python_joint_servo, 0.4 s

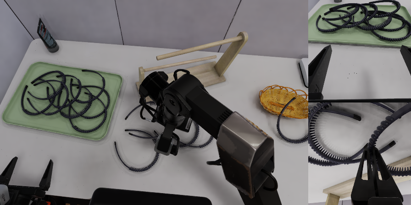R joints 48 132 -127 78 -7 -119, 292 -30 62, 13 1 -99, 22 98 4, 3. L joints 0 0 0 3 3 0, 127 338 95, 99 4 -13, 4 -100 0, 94. Camera 67 -3 657, 44 5 -89, 11 -99 0
right.servo_j([0.841, 2.312, -2.223, 1.357, -0.114, -2.076])
right.gripper.move(0.003)
left.servo_j([-0.001, 0.007, -0.003, 0.056, 0.058, 0.009])
left.gripper.move(0.094)

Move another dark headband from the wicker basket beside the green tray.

right.servo_j([0.923, 2.328, -2.080, 1.206, -0.102, -2.110])
right.gripper.move(0.000)
